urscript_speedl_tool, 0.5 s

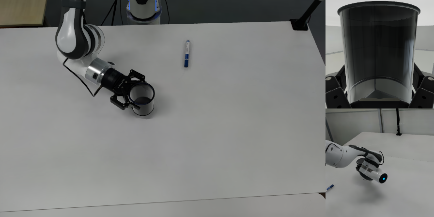R -42 740 380, 87 16 -47, 47 1 88, 82. Camera 858, 2 91 42, 100 -2 0

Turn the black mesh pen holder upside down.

speedl(in_tool([-0.001, 0.000, 0.000, 0.00, 0.00, 0.00]), a=5)
rq_move(132)
